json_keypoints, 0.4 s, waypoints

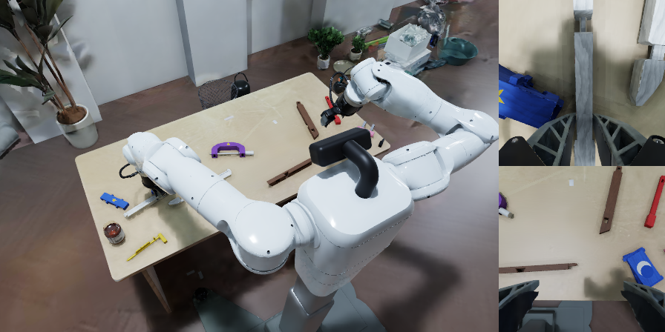R 380 -282 256, 38 2 -93, 6 -100 0, 79. L 513 359 22, -2 0 -100, -96 -26 2, 14. Camera -277 364 1099, 56 -27 -78, -43 -90 0
{"right": {"points": [334.8, -284.8, 367.5, 376.7, -232.9, 256.3, 383.0, -331.3, 256.4]}, "left": {"points": [515.9, 358.9, 141.5, 496.7, 354.8, 21.9, 529.3, 363.7, 21.2]}}

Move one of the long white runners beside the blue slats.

{"right": {"points": [335.5, -284.4, 367.8, 377.4, -232.6, 256.5, 383.7, -331.0, 256.6]}, "left": {"points": [515.6, 359.0, 137.5, 503.3, 356.6, 17.8, 522.6, 361.9, 17.4]}}
